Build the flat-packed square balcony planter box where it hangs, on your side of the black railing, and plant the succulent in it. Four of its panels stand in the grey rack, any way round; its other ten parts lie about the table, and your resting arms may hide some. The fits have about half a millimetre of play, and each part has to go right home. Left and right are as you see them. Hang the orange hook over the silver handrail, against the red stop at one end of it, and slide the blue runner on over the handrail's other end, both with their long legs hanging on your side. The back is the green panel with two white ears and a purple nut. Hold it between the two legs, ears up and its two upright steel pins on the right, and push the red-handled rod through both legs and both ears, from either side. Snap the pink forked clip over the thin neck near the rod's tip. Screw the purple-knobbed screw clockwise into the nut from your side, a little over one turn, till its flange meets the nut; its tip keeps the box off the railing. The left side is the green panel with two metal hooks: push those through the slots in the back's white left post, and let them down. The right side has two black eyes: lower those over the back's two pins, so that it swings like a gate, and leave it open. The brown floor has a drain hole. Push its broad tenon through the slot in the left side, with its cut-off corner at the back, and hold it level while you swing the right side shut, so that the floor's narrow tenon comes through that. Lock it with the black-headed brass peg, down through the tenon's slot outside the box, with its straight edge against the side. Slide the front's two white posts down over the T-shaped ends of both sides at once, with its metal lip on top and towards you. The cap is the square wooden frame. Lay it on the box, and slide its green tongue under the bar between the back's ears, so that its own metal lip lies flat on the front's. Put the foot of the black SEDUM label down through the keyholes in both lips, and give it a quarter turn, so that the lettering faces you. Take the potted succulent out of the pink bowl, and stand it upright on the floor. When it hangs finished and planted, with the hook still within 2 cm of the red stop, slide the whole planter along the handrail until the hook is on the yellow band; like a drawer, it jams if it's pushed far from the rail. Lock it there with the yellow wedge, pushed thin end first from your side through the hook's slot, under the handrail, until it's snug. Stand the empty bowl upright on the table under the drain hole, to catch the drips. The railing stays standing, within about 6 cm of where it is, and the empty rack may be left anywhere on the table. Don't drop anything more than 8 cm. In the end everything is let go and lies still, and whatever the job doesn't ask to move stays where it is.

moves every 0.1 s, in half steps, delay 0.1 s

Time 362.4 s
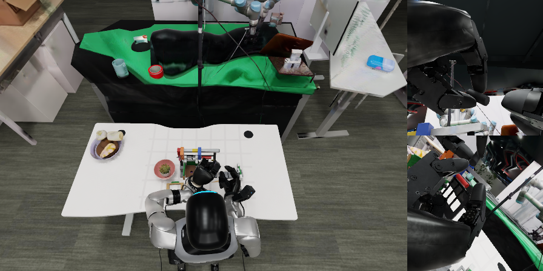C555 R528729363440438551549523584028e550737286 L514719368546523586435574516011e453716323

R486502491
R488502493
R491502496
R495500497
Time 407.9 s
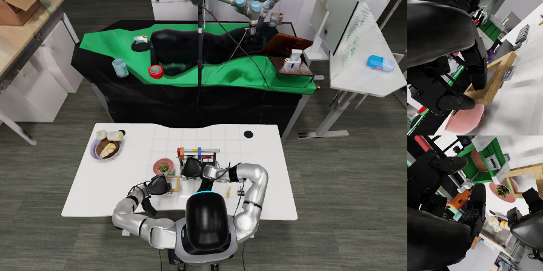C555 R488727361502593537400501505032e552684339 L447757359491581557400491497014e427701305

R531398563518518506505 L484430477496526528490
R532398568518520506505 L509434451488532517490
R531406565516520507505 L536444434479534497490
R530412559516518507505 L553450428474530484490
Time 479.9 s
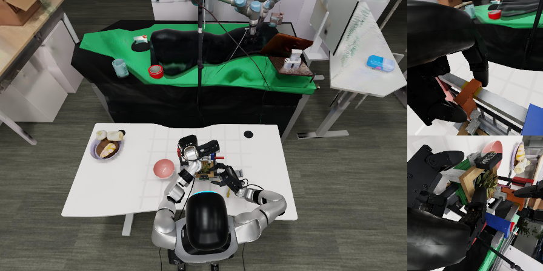C555 R514737362405530496486469594046e572709320 L492725387522598503500503400043e471709330

L502500500500498500518
L497498503502498501511
L489496505502496501508
L493498504502496501507
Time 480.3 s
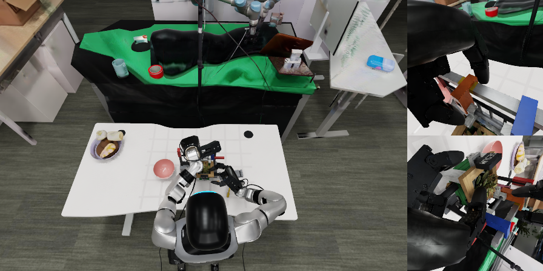C555 R514737362405530496486469594046e572709320 L494725386523597501499502400052e472710330

L495498503502498501506
L497498503502500501505
L499498502500500502505
L494486501500500502505
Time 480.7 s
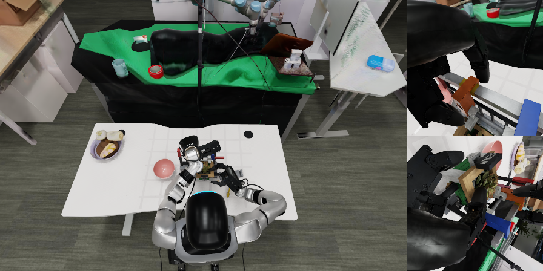C555 R514737362405530496486469594046e572709320 L493725386523597502499503400054e471709330

L492476502500500502505
L487458499500502500505
L487444499
L491460498
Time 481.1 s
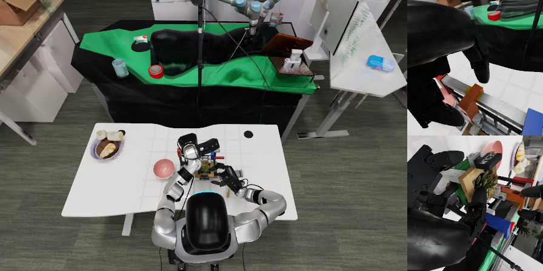C555 R514737362405530496486469594046e572709320 L491720387522598503500503400054e470707331

L500484498
hold
hold
hold
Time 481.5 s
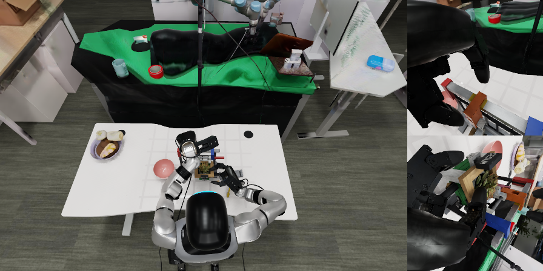C555 R514737362405530496486469594046e572709320 L491716387522597503499503400054e469705332

R518498498
R530498497
R536496496
R524496497
R520500497501498498500
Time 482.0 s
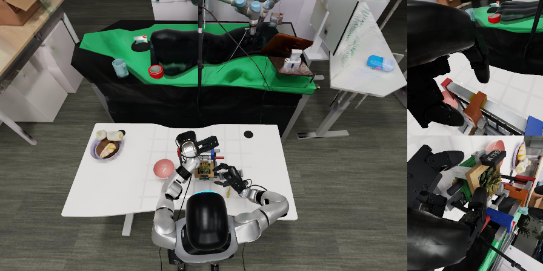C555 R518737362405531496485469594046e574708319 L491716387522597502499503400054e469705332

R518502496501496496500
R519504495503496493500
R519506495503496495500
R519508494503496495500
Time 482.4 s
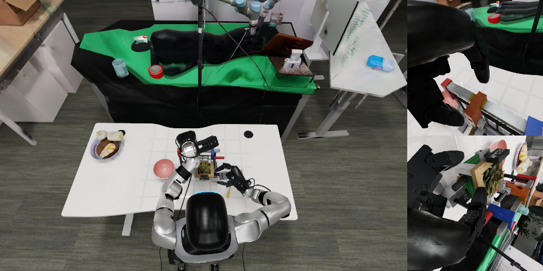C555 R521737361406533495483468593046e575706317 L491716387522597503499503400054e469705332

R519508494503496493500
R515504494503496493500
R509504496
R505504497
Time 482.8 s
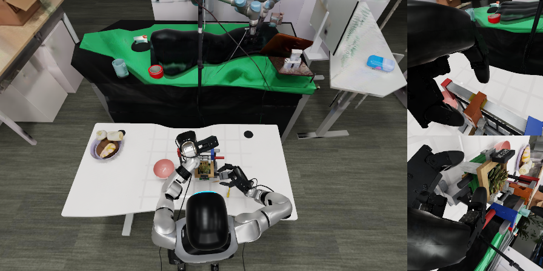C555 R524737361407536493481467593046e576706317 L491716387522597503499503400054e469705332

R503504497
R501504498
R501504498
R503504497
R503504497
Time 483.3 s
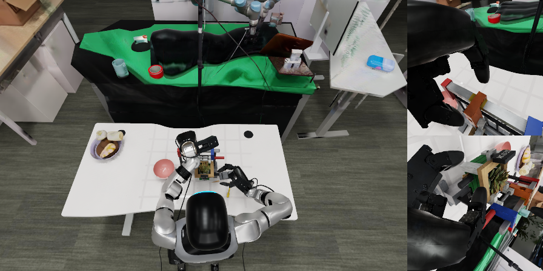C555 R524737361407536493480467592046e576706317 L491716387522597503499503400054e469705332

R502502500
hold
hold
R509510494506492488471
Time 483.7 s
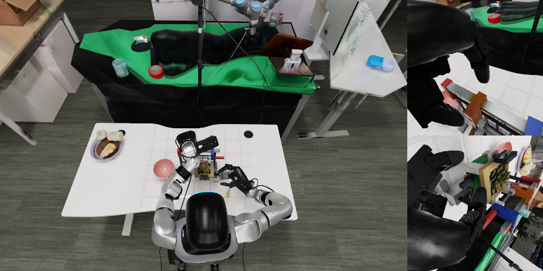C555 R524738361407537493480467592046e576706316 L491716387522597503499503400054e469705332

R520522489512484479471
R526528488516480470479
R526530488515478468491
R524532488515478468500
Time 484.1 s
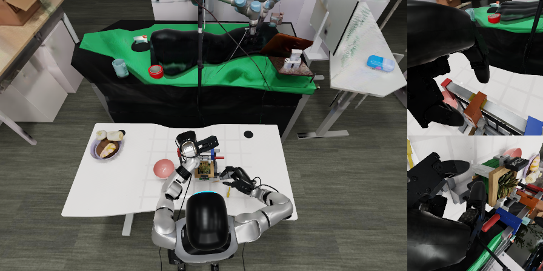C555 R528742359415551486465465587021e577705316 L491716387522597503499503400054e469705332

R524530490517478467500
R523530493517478467500
R521530493515476468500
R519532495515478468500
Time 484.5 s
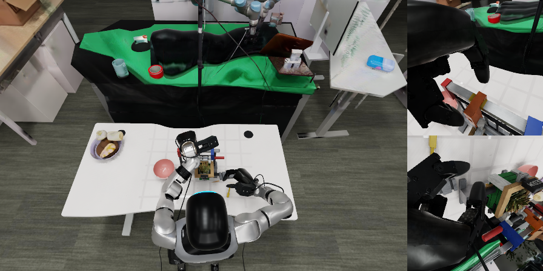C555 R531746357429568482447465577021e576704317 L491716387522597503499503400054e469705332

R516532496515478468500
R514532497517478467500
R515532501517478467500
R513532503517478467500
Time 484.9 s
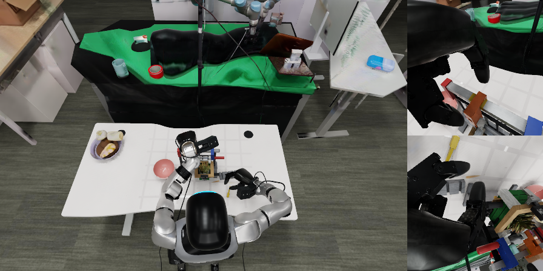C555 R533751355444581479431470566021e576704318 L491716387522597503499503400054e469705332

R513532505517480467500
R512532507517480467500
R510532508517480467500
R507530511518480469500
